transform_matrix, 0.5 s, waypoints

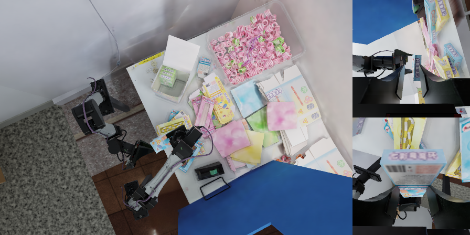R 308 -47 148, -4 32 -95, 17 -93 -32, 61. L 186 -67 125, 78 -62 -9, 15 34 -93, 34. Camera 339 -25 1284, 2 6 -100, 94 -33 0
right matrix: 0.985 0.170 -0.039 0.308 0.173 -0.933 0.316 -0.047 0.017 -0.318 -0.948 0.148; gripper: 0.061
left matrix: -0.608 0.155 0.779 0.186 -0.710 0.335 -0.620 -0.067 -0.357 -0.929 -0.094 0.125; gripper: 0.034

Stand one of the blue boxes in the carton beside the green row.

right matrix: 0.985 0.169 -0.042 0.309 0.173 -0.933 0.314 -0.047 0.014 -0.317 -0.948 0.147; gripper: 0.050
left matrix: -0.579 0.146 0.802 0.201 -0.738 0.324 -0.591 -0.077 -0.346 -0.935 -0.080 0.119; gripper: 0.030
